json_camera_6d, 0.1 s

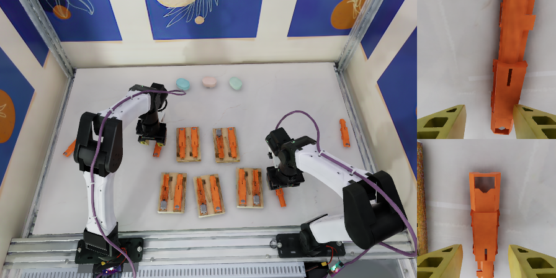R 237 153 976, 3 50 86, 99 -15 6, 36. L -198 16 1073, -5 58 81, 100 9 -1, 36. Camera 954, -2 -51 -86
{"right": {"position": [0.237, 0.153, 0.976], "rotation": [-0.155, -0.852, 0.500, 0.988, -0.146, 0.056], "gripper": 0.036}, "left": {"position": [-0.198, 0.016, 1.073], "rotation": [0.081, -0.808, 0.583, 0.996, 0.094, -0.007], "gripper": 0.036}}

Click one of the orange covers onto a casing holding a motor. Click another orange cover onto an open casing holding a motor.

{"right": {"position": [0.238, 0.160, 0.985], "rotation": [-0.156, -0.850, 0.502, 0.988, -0.143, 0.064], "gripper": 0.036}, "left": {"position": [-0.179, -0.006, 1.072], "rotation": [0.099, -0.856, 0.507, 0.995, 0.075, -0.068], "gripper": 0.036}}
